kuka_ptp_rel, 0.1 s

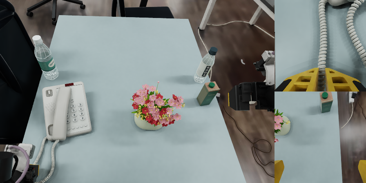R joints -14 77 98 -84 -5 -10, 275 -362 323, 47 -2 -88, -4 -100 0, 94. L joints -8 46 8 -15 1 -2, 210 279 29, 60 -9 -80, -12 -99 2, 6. Camera 5 -8 737, 59 -10 -81, -6 -100 7

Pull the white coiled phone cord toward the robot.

L: PTP_REL {A1 0.03, A2 -0.24, A3 -0.05, A4 -0.26, A5 -0.02, A6 -0.02}
L: GRIP(0.0)
